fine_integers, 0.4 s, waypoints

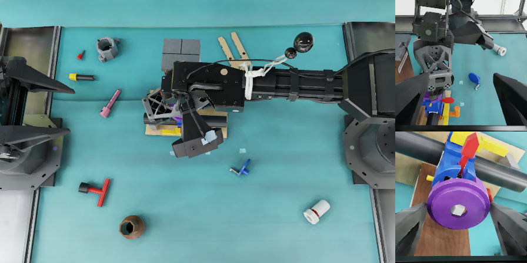R 72 45 153, 13 8 -99, -32 95 3, 57. L -2 214 349, -2 -99 -17, -100 2 0, 59. Camera -158 -3 784, 26 2 -96, 0 -100 -2
7218,4518,15305,-4893,29561,888,5713,-154,21445,34915,13206,-13372,11128,5930

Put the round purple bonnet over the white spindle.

7114,4356,13567,-4900,29601,590,1564,-157,21444,34914,13197,-13376,11123,5973
